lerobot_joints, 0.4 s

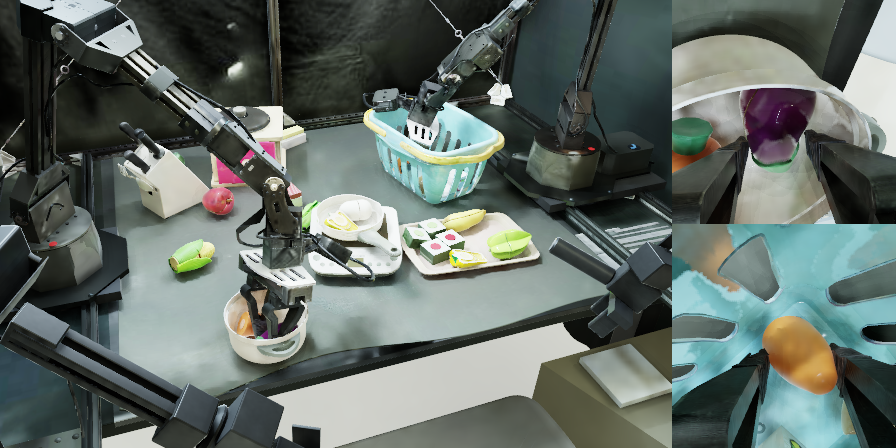R joints -27 -4 53 -17 21 17, 154 -200 24, 24 27 -93, 87 -48 9, 32. L joints -33 17 23 -24 51 -31, -262 191 28, -29 15 -95, -94 -25 25, 32. Camera -880 302 635, 79 -27 -56, -32 -95 0
{"right_j1.pos": -26.8, "right_j2.pos": -3.5, "right_j3.pos": 52.8, "right_j4.pos": -17.1, "right_j5.pos": 20.6, "right_j6.pos": 17.4, "right_grip.pos": 54, "left_j1.pos": -32.7, "left_j2.pos": 16.5, "left_j3.pos": 23.2, "left_j4.pos": -24.5, "left_j5.pos": 50.7, "left_j6.pos": -31.3, "left_grip.pos": 53}

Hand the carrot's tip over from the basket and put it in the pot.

{"right_j1.pos": -30.7, "right_j2.pos": -16.2, "right_j3.pos": 49.8, "right_j4.pos": -1.4, "right_j5.pos": 35.5, "right_j6.pos": 0.9, "right_grip.pos": 21, "left_j1.pos": -36.1, "left_j2.pos": 5.3, "left_j3.pos": 22.1, "left_j4.pos": -6.4, "left_j5.pos": 54.5, "left_j6.pos": -52.2, "left_grip.pos": 53}
